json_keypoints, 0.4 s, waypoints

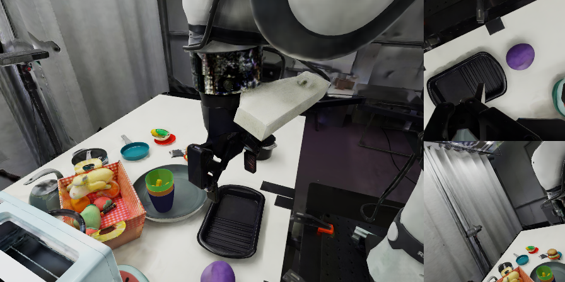R 334 114 295, -9 -2 -100, 38 92 -5, 88. Camera 250 404 563, 33 -79 -52, -92 -39 0
{"arm": {"points": [344.5, 116.5, 414.4, 313.8, 64.4, 297.5, 354.7, 164.4, 292.2]}}

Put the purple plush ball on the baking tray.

{"arm": {"points": [346.0, 123.1, 335.0, 296.7, 92.8, 216.7, 385.5, 154.7, 213.4]}}
